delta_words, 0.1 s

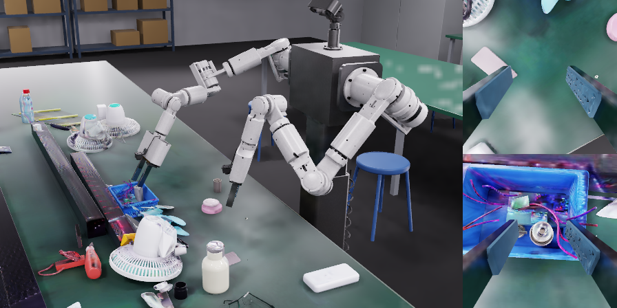R -350 795 1887, -44 86 -24, -49 -1 87, 53. L 2 723 1573, -26 96 5, 18 0 98, 63. Camera 880, 0 34 94, 100 0 0

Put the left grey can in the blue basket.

R right 3 up 4 ccw 2 tipleft 1 open 1 L right 0
